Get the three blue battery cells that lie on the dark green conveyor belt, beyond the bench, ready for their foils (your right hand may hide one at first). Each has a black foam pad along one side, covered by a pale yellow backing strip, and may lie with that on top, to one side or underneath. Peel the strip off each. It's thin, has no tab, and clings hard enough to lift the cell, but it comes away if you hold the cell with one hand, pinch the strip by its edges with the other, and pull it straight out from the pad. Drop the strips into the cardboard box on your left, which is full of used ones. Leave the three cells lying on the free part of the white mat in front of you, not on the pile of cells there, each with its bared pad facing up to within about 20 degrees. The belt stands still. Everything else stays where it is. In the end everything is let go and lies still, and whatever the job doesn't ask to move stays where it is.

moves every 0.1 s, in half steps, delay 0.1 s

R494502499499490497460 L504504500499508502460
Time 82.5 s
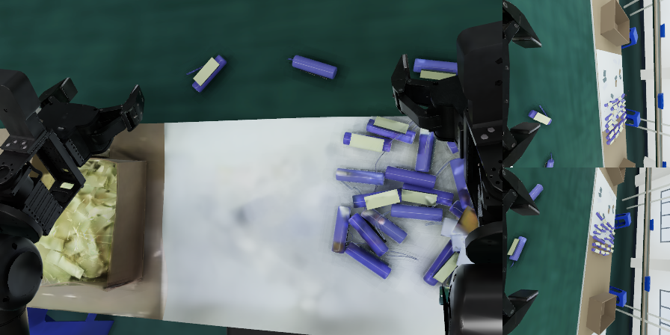C572 R514642298488556582599500515108e527610169 L400649294512561578599499485108e387611169

R487502495499480495460 L510508499497516501460
R462506485495460485460 L529520498495532504460
R437508477493442480462e610468529 L547532499493546505463e410480540
R424508472494434475475e615458544 L558544499489554507476e407476560
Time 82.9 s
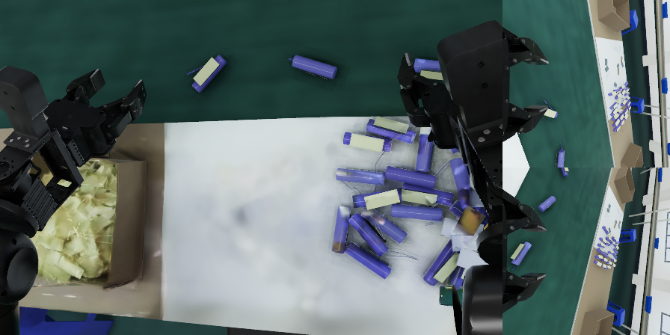C572 R506643295471560574591494541056e537607172 L406653294528564572593499464055e379609173

R421510468494430475486 L557550501488556512487
R433510475496440479500 L557546505489548510500
R452508483497452482500 L546540508489538507500
R471504490498468487500 L532528512493524505500
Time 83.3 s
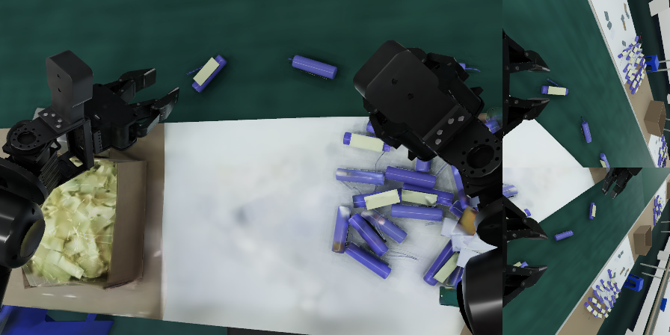C572 R492645288452569554563485576042e553600181 L417663294546571552575500434043e368605185

R488498500500480493500 L520520514497514505500
R496500500499492497500 L510510506499508502500
L502502504
hold
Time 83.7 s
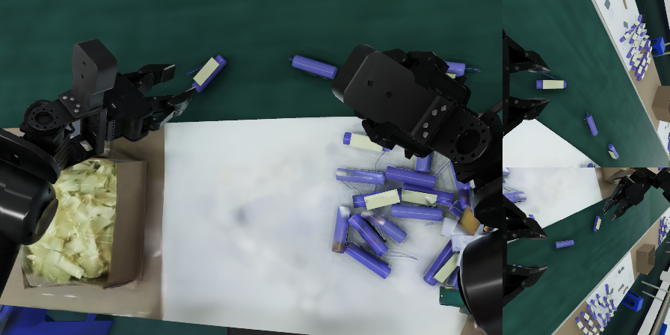C572 R491645288449570550557483581042e557597185 L420665295548573549571500429042e368604191

hold
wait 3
L509512508498498499491
L518526517498498499491
L525534524500500500494
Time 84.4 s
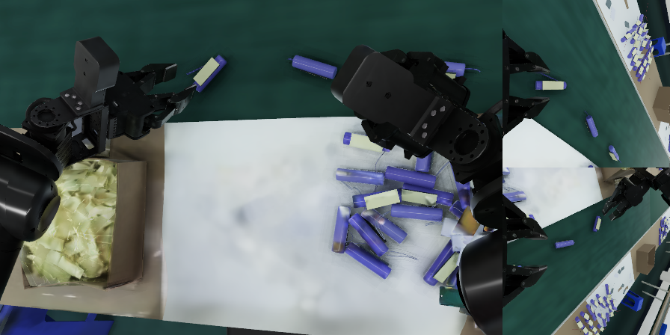C572 R491645288449570550556483581042e557597185 L421667297548573548571499430035e369605193

L524536526
L519526518
L514516513
L505508507500498500467
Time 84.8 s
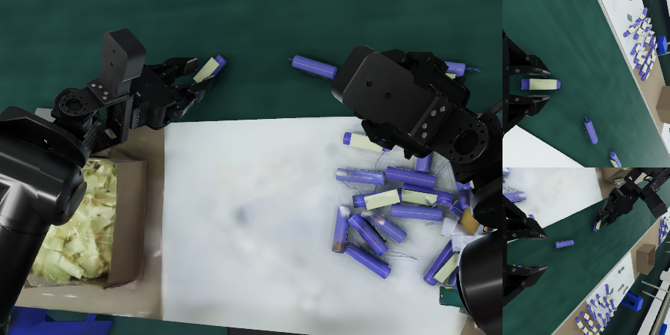C572 R491645288449570550556483581042e557597185 L425673301548573548571500429034e374606197

L503502502500498500467
L502500501500500500479
L502500501500500500483
L503488499500500500483
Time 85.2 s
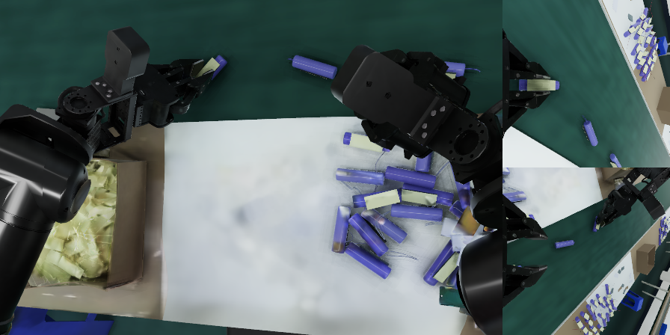C572 R491645288449570550556483581042e557597186 L425673301548573548571500430018e374606197

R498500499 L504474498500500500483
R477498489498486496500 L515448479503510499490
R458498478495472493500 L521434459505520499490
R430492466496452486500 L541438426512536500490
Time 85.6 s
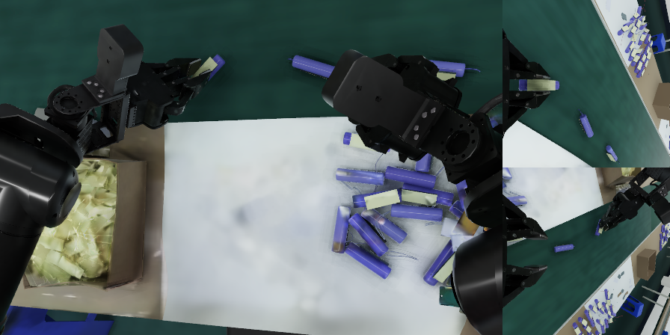C572 R486645285447573543548484586042e557596190 L428664298551572546566501425018e370604195

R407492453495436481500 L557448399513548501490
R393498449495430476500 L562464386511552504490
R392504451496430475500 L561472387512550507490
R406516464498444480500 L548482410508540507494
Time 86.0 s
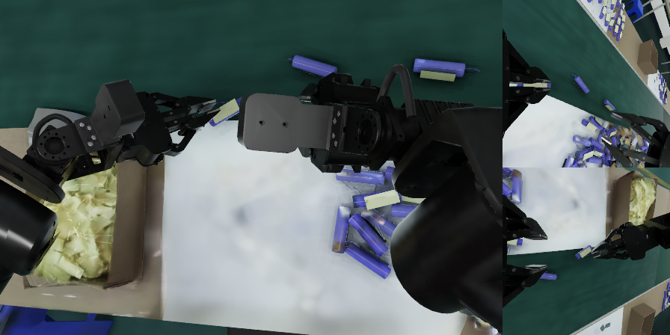C572 R465646274445583512499485599042e555593205 L439655277563570533536511407000e360600190

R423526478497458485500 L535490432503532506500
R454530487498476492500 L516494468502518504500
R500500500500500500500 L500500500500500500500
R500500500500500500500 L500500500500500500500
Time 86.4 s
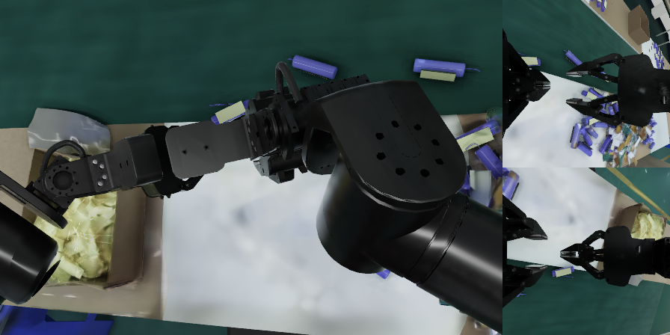C572 R456650270449586502481487597042e548592215 L443654269566571525523513404000e356598189

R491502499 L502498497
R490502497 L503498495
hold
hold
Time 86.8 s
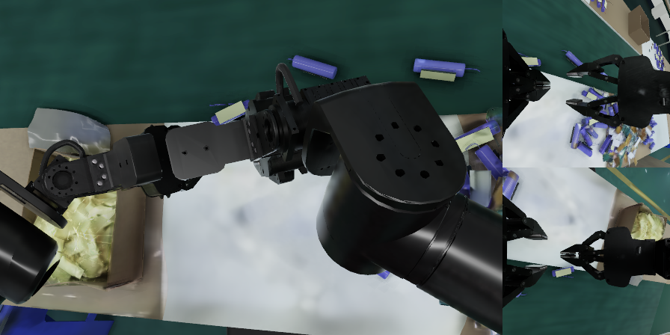C572 R455650270449586501480486597042e548592215 L444653269566571525523513403000e355597189

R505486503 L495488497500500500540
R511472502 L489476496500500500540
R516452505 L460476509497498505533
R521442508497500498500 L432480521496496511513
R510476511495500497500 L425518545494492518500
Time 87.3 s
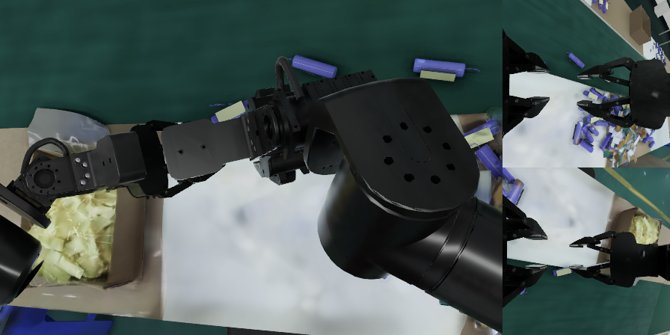C572 R457642269450587499479489597042e549590216 L436650270562574524523512403041e353596190

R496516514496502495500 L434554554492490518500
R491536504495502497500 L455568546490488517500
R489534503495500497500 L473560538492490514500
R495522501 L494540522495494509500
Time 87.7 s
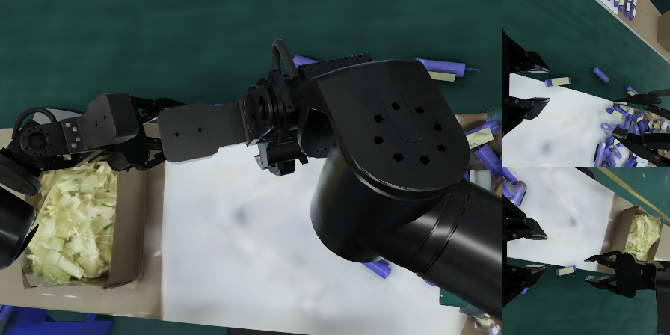C572 R456647271452588497480492598042e547590218 L426662279551583523529509405041e355595196

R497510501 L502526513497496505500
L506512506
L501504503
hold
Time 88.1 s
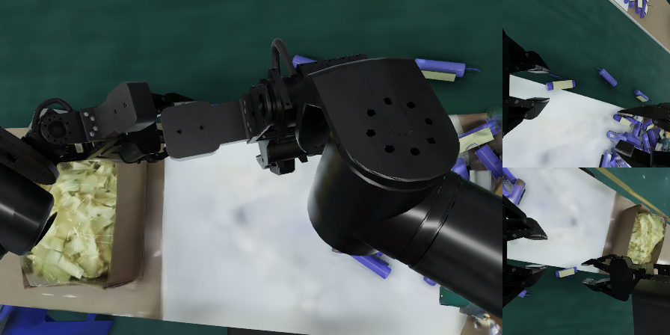C572 R456648272453588496479493598042e546591218 L426664280549584523530508405041e357597197

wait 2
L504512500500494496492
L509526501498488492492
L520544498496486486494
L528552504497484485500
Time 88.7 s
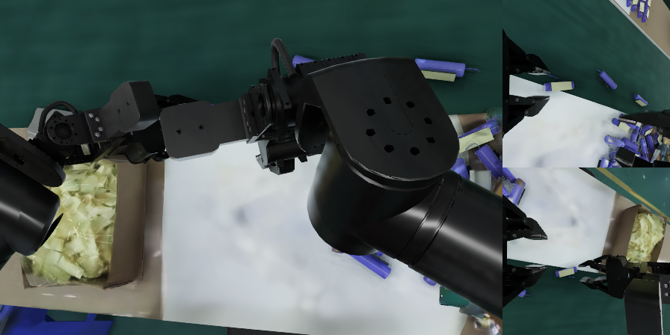C572 R456648272453588496479493598042e546591218 L428668282552581527536507407034e360599196

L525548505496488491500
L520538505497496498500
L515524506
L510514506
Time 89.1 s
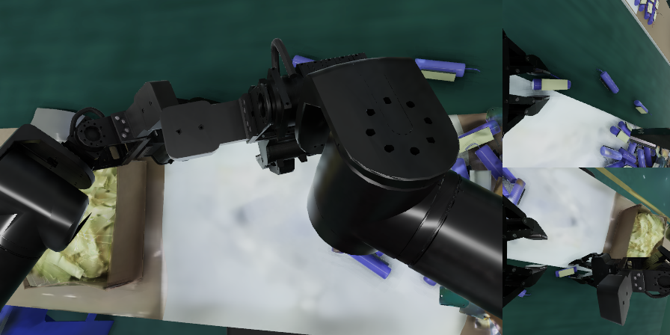C572 R456648272453588496479493598042e546591218 L433676283554579528541504409034e366602196

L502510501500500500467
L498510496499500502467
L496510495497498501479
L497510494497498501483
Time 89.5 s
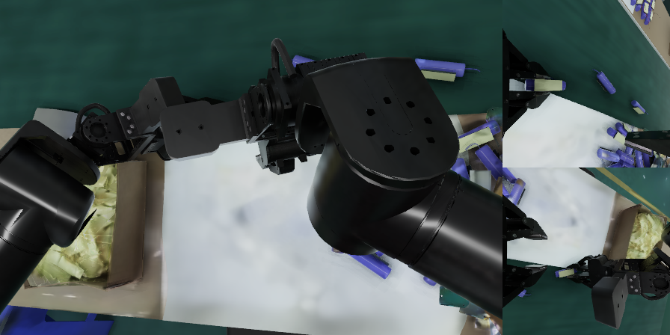C572 R456648272453588496479493598042e546591218 L434676284555579528540505409018e367603197

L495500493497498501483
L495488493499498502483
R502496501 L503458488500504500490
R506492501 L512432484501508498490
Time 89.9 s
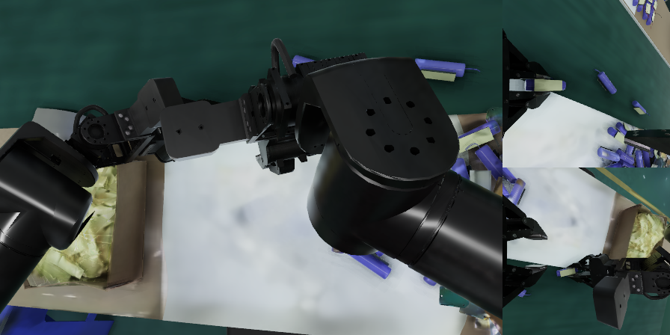C572 R456648272452588496479493598042e547590219 L434671282554579527540504408018e364601195

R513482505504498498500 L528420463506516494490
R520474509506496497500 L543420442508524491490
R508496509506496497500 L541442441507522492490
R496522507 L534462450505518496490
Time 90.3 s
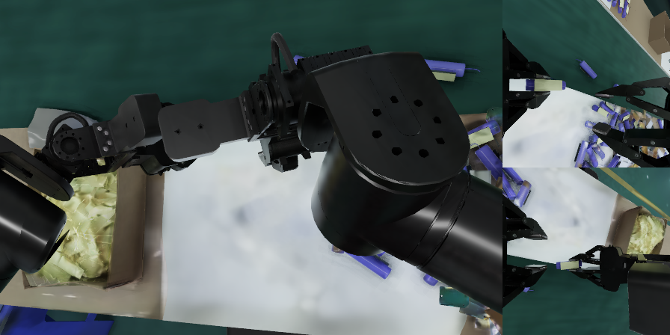C572 R458645273454589499477489597042e548589219 L440657274561576524528508404018e359599193

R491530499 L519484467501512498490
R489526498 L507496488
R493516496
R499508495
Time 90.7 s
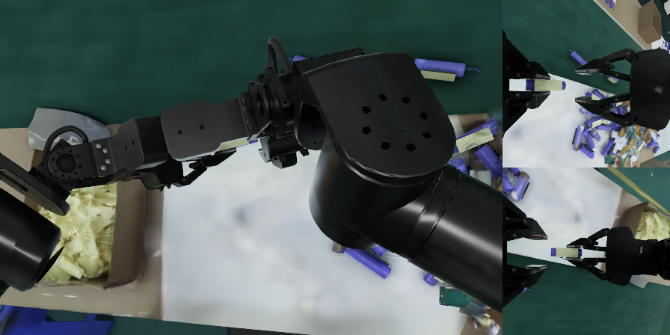C572 R456650274454589499476489597042e546590219 L443655270563575521523508403018e358599192

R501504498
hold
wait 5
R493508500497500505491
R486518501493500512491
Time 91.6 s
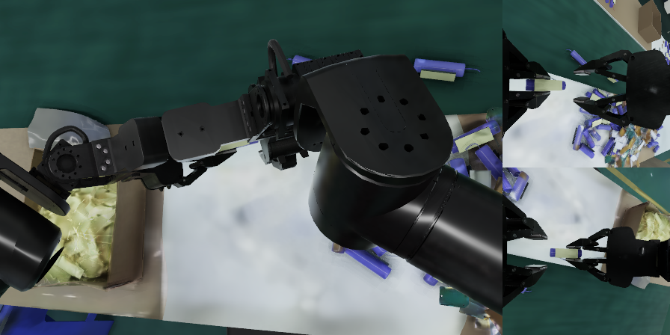C572 R455651273453588498476490597039e545591219 L443655270563575521523508403018e358599192

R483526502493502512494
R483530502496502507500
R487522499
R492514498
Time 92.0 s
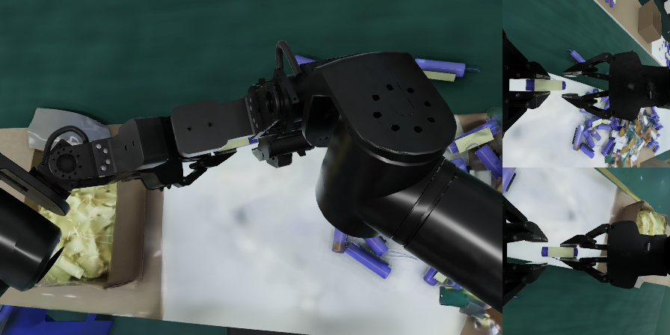C572 R452656274448585495477491597034e543593218 L443655270563575521523508403018e358599192

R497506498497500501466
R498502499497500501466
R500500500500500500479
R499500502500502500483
